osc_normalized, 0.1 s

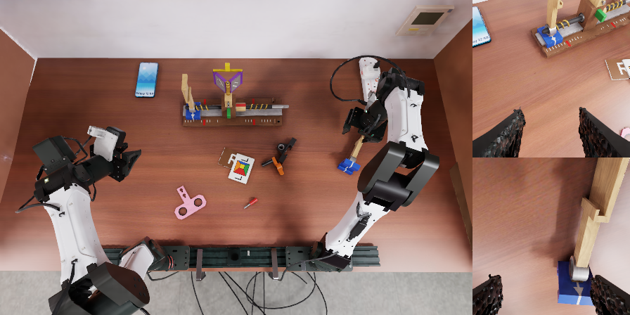R 379 -379 111, -6 6 -100, -42 -90 -3, 62. L 287 297 211, 64 -42 -64, -48 -87 9, 40. Camera 38 5 903, 31 0 -95, 0 -100 0

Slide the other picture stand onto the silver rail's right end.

[-0.018, -0.034, 0.010, 0.010, 0.023, -0.021, -0.40, 0.000, 0.000, 0.000, 0.000, 0.000, 0.000, 0.06]
